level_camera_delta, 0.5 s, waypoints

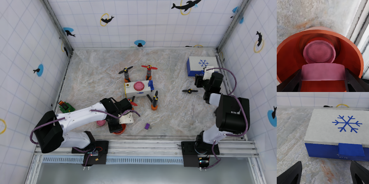R 376 839 589, -3 43 90, 100 -1 3, 61. L -144 884 279, -2 100 -2, 25 -1 -97, 53. Camera 950, -2 87 49, 100 2 0

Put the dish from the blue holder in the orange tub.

R440494490489490495501 L508506507501500498513
